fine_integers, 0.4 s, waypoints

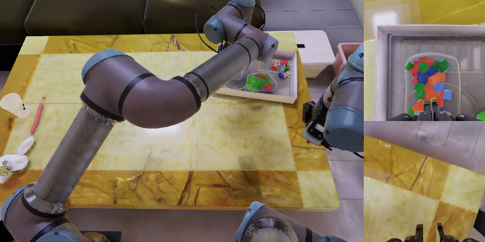R 316 -325 201, -1 -1 -100, -95 -31 1, 19. L 724 -162 48, 1 -2 -100, -18 -98 2, 3. Camera 1 -1 857, 49 5 -87, 2 -100 -4
31584,-32540,20103,25396,-18345,-4,1938,72392,-16215,4784,31086,-2747,134,346

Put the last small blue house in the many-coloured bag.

31582,-32558,20109,25396,-18342,4,1947,72386,-16220,4566,31091,-2745,108,0
